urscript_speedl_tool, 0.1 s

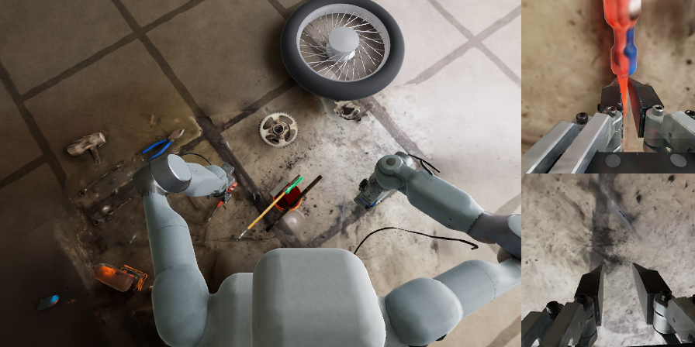R 360 1278 317, 0 100 0, -71 0 71, 26. L -177 1481 362, 0 100 0, 83 0 -55, 9. Camera 1498, -1 95 31, 100 1 0

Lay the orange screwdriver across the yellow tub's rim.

speedl(in_tool([0.000, 0.000, 0.000, 0.00, 0.00, 0.00]), a=5) # right
rq_move(186) # right
speedl(in_tool([-0.014, 0.013, -0.111, -0.03, -0.01, 0.00]), a=5) # left
rq_move(255) # left
